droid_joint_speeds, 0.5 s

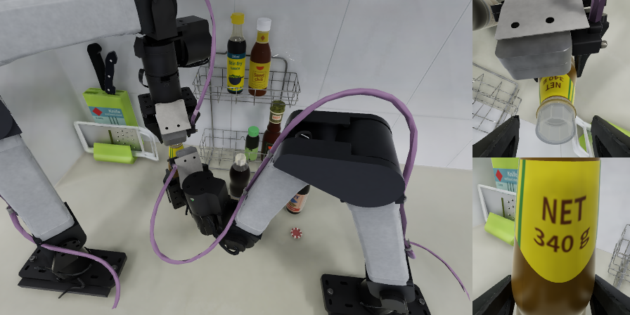R joints 77 119 46 64 41 5, 216 130 124, 81 58 -11, 58 -81 1, 53. L joints -39 94 96 -91 0 112, 220 129 231, 1 -1 -100, -48 88 -1, 54. Camera -170 -30 548, 72 4 -69, 9 -100 4

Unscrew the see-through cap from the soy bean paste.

[-0.01, -0.01, -0.01, -0.03, -0.02, 0.00, 0.62, 0.00, 0.00, 0.00, 0.00, 0.00, 0.02, 0.84]
